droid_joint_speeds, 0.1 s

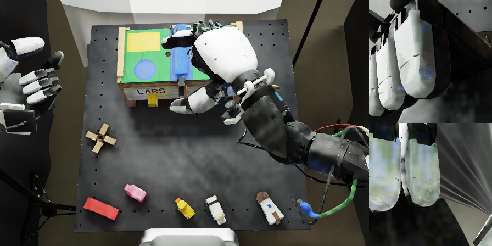R joints -19 -68 52 45 40 -83, 464 35 197, -3 97 -26, -92 -13 -37, 88, tips 33 130 70, 37 14 79, 22 74 4, 36 74 -10, 49 73 -28. L joints 31 -37 77 -68 41 -31, 506 260 216, 82 -52 25, 8 -34 -94, 34, tips 24 -101 84, 23 -40 86, 23 -73 23, 39 -70 12, 57 -68 2. Camera 129 -10 839, 35 4 -94, 0 -100 -5

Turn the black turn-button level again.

[0.09, 0.09, 0.00, -0.81, -0.34, -0.44, 0.00, 0.000, 0.000, 0.000, 0.000, 0.000, 0.000, 0.000, 0.000, 0.000, 0.000, 0.000, 0.000, 0.000, 0.000, 0.000, 0.00, 0.00, 0.00, 0.00, 0.00, 0.00, 0.57, 0.000, 0.000, 0.000, 0.000, 0.000, 0.000, 0.000, 0.000, 0.000, 0.000, 0.000, 0.000, 0.000, 0.000, 0.000]
